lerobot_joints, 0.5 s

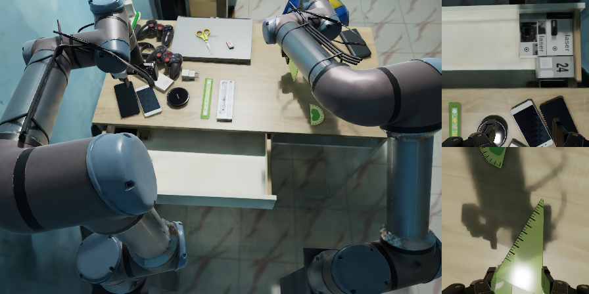R joints -74 -134 -66 -70 91 6, 770 -229 73, 0 1 -100, -19 98 1, 57. L joints -76 -94 -104 -73 90 16, 520 300 213, 0 0 -100, 3 100 0, 72. Camera -84 -6 997, 45 4 -89, 5 -100 -2
{"right_j1.pos": -74.5, "right_j2.pos": -134.3, "right_j3.pos": -66.2, "right_j4.pos": -69.9, "right_j5.pos": 90.7, "right_j6.pos": 5.6, "right_grip.pos": 65, "left_j1.pos": -76.2, "left_j2.pos": -93.9, "left_j3.pos": -103.8, "left_j4.pos": -72.6, "left_j5.pos": 90.2, "left_j6.pos": 16.1, "left_grip.pos": 82}

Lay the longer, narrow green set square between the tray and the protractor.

{"right_j1.pos": -64.4, "right_j2.pos": -119.5, "right_j3.pos": -95.5, "right_j4.pos": -55.3, "right_j5.pos": 90.5, "right_j6.pos": 26.7, "right_grip.pos": 20, "left_j1.pos": -76.2, "left_j2.pos": -93.9, "left_j3.pos": -103.8, "left_j4.pos": -72.6, "left_j5.pos": 90.2, "left_j6.pos": 16.1, "left_grip.pos": 83}
